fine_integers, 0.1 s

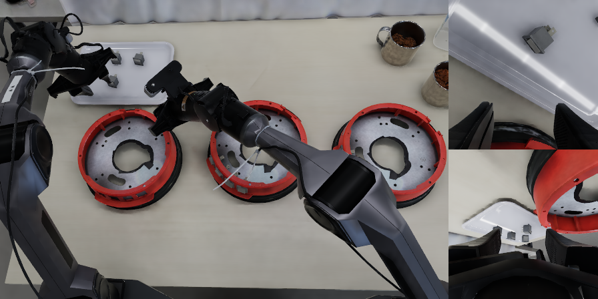R 404 196 120, 40 56 -73, -77 63 7, 55. L 468 378 101, 21 -8 -98, 54 -82 18, 46. Camera 0 1 853, 38 8 -92, 6 -100 -7
40368,19570,12022,-10187,22192,4894,5544,46775,37787,10101,28616,8781,2651,4642

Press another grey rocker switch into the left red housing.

40379,23476,12843,-10847,20459,5312,5594,47862,37996,9875,29167,6777,3247,4576
